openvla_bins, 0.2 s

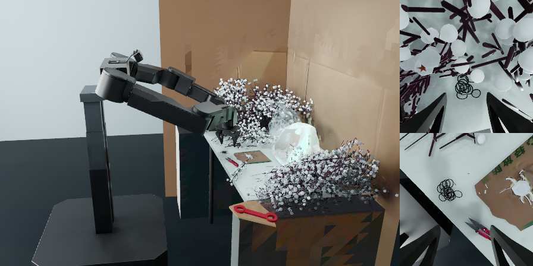R 142 51 1944, 4 90 43, 89 17 -42, 65. L 126 -3 2242, 6 94 34, -13 34 -93, 52. Camera 787, 0 -94 -34

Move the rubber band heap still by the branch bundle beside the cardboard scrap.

126 127 138 125 156 139 182 128 128 128 128 128 128 134
